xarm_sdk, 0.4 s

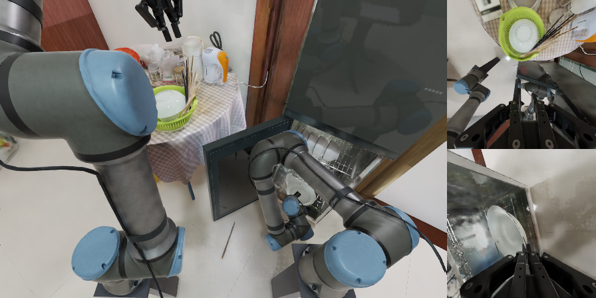R 425 -394 131, 47 -33 -82, -52 64 -56, 4. L 495 155 1027, -20 -25 -95, 77 -64 1, 30. Camera -111 -2 1273, 63 2 -78, 2 -100 0
right.set_servo_cartesian([425.0, -394.4, 131.3, -145.7, 7.6, -135.7])
right.set_gripper_position(41)
left.set_servo_cartesian([495.4, 155.4, 1026.8, 179.4, 18.6, 50.0])
left.set_gripper_position(289)

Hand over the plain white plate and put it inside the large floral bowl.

right.set_servo_cartesian([503.1, -415.6, 89.7, -129.4, 13.8, -131.0])
right.set_gripper_position(0)
left.set_servo_cartesian([495.4, 155.3, 1026.8, 179.4, 18.6, 50.0])
left.set_gripper_position(296)
